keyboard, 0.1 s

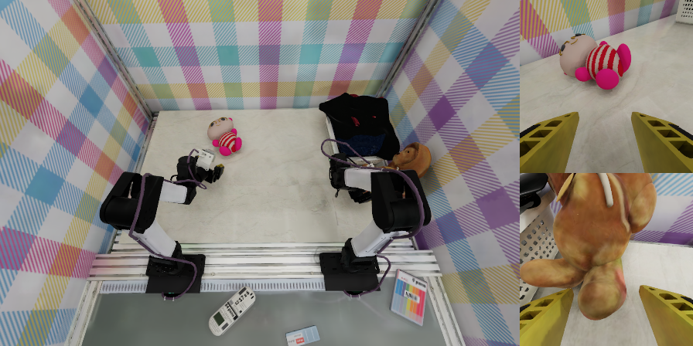R 417 799 399, 79 58 19, 22 3 -98, 81. L -210 787 507, 33 47 82, 90 12 -43, 66. Camera 849, -1 87 50, 100 1 0

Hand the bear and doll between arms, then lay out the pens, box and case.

R> d3 f2
